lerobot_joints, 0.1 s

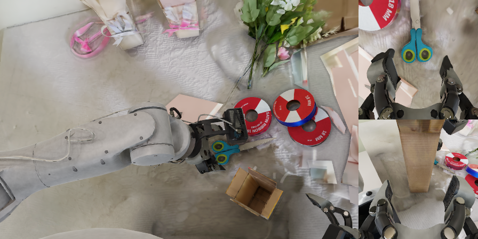R joints -56 -2 -23 -113 -55 14 -58, 147 -210 127, 58 80 -18, 81 -59 0, 91. L joints 30 -75 -1 -90 39 -7 -61, 306 -59 34, 3 -30 -95, -99 -12 0, 70. Camera 122 -218 855, 31 27 -91, -5 -95 -30
{"right_j1.pos": -56.3, "right_j2.pos": -2.2, "right_j3.pos": -23.5, "right_j4.pos": -112.5, "right_j5.pos": -55.2, "right_j6.pos": 13.6, "right_j7.pos": -57.6, "right_grip.pos": 76, "left_j1.pos": 30.1, "left_j2.pos": -74.6, "left_j3.pos": -1.0, "left_j4.pos": -89.6, "left_j5.pos": 39.0, "left_j6.pos": -6.9, "left_j7.pos": -61.4, "left_grip.pos": 58}

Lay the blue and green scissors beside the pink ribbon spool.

{"right_j1.pos": -56.3, "right_j2.pos": -2.2, "right_j3.pos": -23.5, "right_j4.pos": -112.5, "right_j5.pos": -55.2, "right_j6.pos": 13.6, "right_j7.pos": -57.6, "right_grip.pos": 76, "left_j1.pos": 26.9, "left_j2.pos": -72.7, "left_j3.pos": -4.1, "left_j4.pos": -96.3, "left_j5.pos": 35.3, "left_j6.pos": -5.1, "left_j7.pos": -67.0, "left_grip.pos": 58}
